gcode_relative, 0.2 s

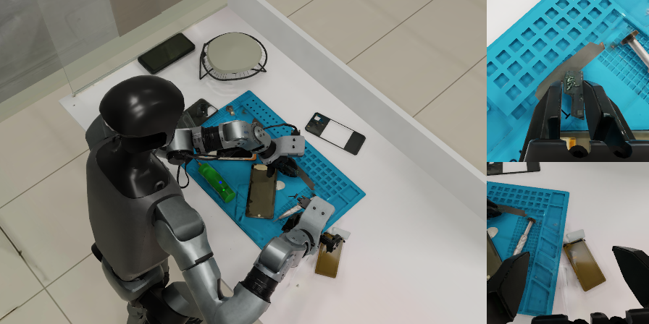R 270 -256 145, 73 19 -66, 24 -97 0, 79. L 372 -63 27, 44 -47 -76, -72 -70 1, 18. Camera -201 -585 1284, 33 42 -85, 79 -62 0

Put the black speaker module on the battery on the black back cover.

T1 G91 G1 X0.0 Y0.0 Z0.0 A0.0 B0.0 C0.0 S79.7
T2 G91 G1 X-0.3 Y0.3 Z-0.3 A-0.1 B-0.2 C0.1 S3.2
